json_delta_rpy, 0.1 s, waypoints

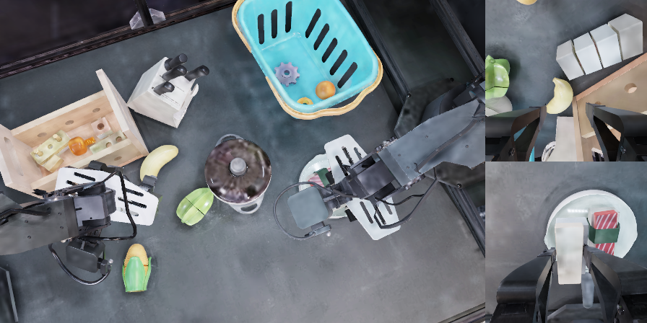R -46 -209 71, 2 3 -100, 100 5 3, 26. L 109 110 70, 34 -24 -91, 61 79 2, 50. Camera -97 -1 704, 25 -10 -96, -35 -94 1

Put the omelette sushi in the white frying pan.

{"right": {"position": {"x": 3.6, "y": -6.1, "z": -36.5}, "rotation": {"roll": -1.4, "pitch": -0.5, "yaw": -0.3}, "grip": 0.00}, "left": {"position": {"x": -3.9, "y": 1.6, "z": -2.8}, "rotation": {"roll": 0.8, "pitch": 0.2, "yaw": -0.3}}}
